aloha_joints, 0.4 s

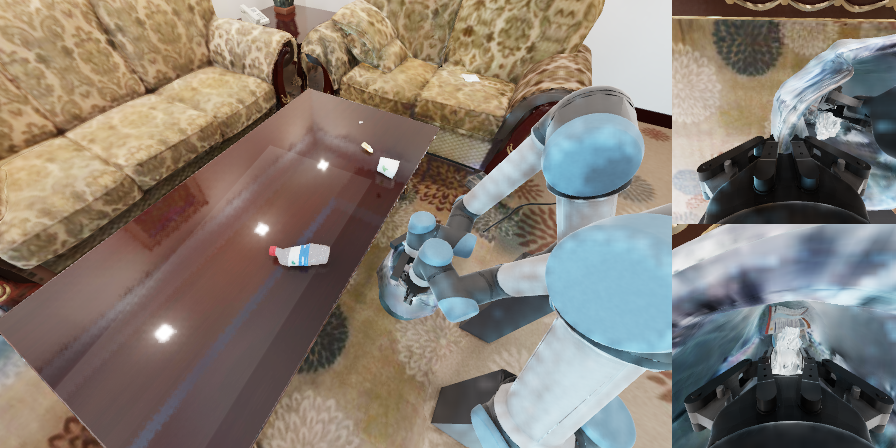R joints -180 -58 134 -158 -85 25, 382 -54 390, -14 9 -99, -43 -90 -2, 37. L joints -224 -70 142 -161 -90 -44, 360 52 453, 1 0 -100, 0 -100 0, 6. Camera 408 473 1297, 30 -52 -80, -86 -51 1
[-3.911, -1.228, 2.470, -2.814, -1.566, -0.771, 0.07, -3.135, -1.005, 2.342, -2.763, -1.477, 0.444, 0.43]

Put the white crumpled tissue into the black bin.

[-3.911, -1.228, 2.470, -2.814, -1.566, -0.771, 0.00, -3.135, -1.011, 2.340, -2.759, -1.476, 0.444, 0.67]
